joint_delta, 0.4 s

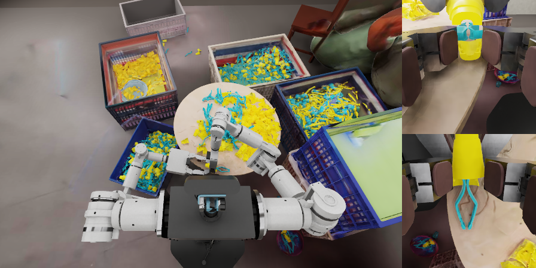R joints 159 -109 33 70 -126 117 -9, 344 -36 56, -1 1 -100, 99 -17 -1, 33. L joints -92 -89 103 -90 -81 86 86, 340 -24 19, -14 -97 -17, -99 14 0, 28. Camera -102 27 1354, 46 1 -89, 0 -100 -1

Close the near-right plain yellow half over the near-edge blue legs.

R505483483477496518502499 L499502498501497502501524
